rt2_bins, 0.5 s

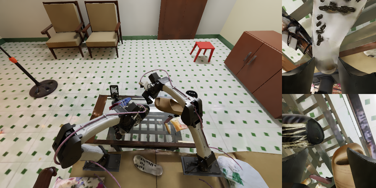R 426 8 203, 18 45 -87, 89 -46 -5, 83. L 185 188 182, 25 5 -97, -49 -86 -17, 46. Camera -108 53 899, 65 3 -76, 4 -100 -1

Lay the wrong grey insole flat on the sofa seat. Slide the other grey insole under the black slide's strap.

0 130 130 114 129 127 130 255 128 128 128 128 128 128 251
